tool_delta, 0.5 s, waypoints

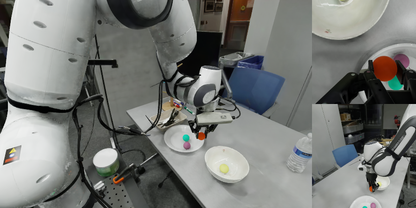R 193 525 578, -2 100 2, -100 -1 -4, 39. Camera 641, -3 50 87, 100 6 0

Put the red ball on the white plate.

R371560524501502499481
